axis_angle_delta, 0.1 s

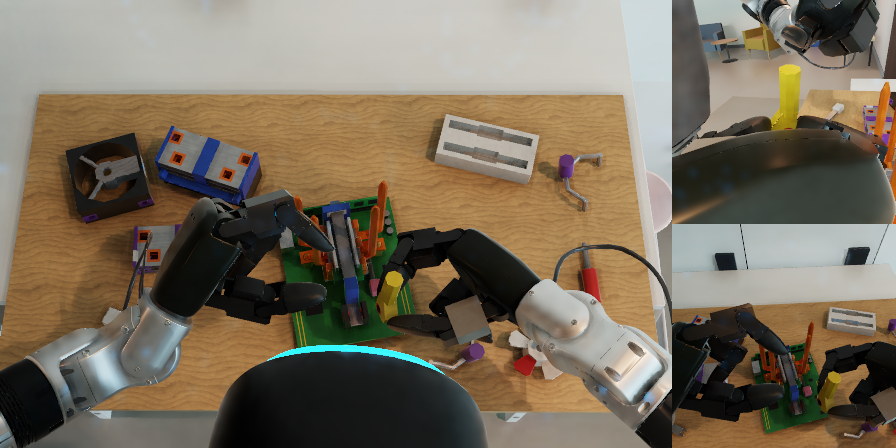R 218 -23 145, -40 91 -13, 92 39 -11, 18, tips -30 72 134, -28 97 126, -56 40 57. L 225 39 222, 0 -98 -17, 75 -11 66, 29, tips 2 64 132, 5 101 134, 43 42 57. Camera 0 0 859, 38 4 -92, 9 -100 -1

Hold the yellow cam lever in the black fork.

right position: -0.5 -0.8 -0.9; rotation: -0.46 0.81 0.36 10.8; gripper: 0.0; thumb: 0.0 0.0 0.0; index: 0.0 0.0 0.0
left position: 0.0 0.0 0.0; rotation: 0.16 -0.21 -0.96 0.1; gripper: 3.5; thumb: 0.0 0.1 0.0; index: 0.0 -0.1 0.0
